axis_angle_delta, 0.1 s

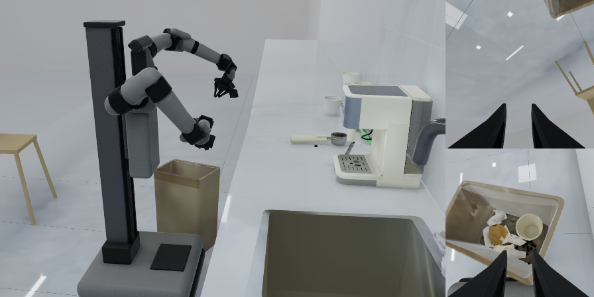R 180 342 -172, -13 67 -73, 97 -6 -22, 24. L 225 588 33, -48 26 -84, -69 -71 17, 23. Camera 484 -1691 573, -9 93 -34, 99 10 0

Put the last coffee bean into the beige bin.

right position: 2.9 -2.6 4.3; rotation: -0.38 -0.53 0.76 4.0; gripper: 2.5
left position: 0.0 0.0 0.0; rotation: 0.37 -0.84 0.40 0.1; gripper: 2.5
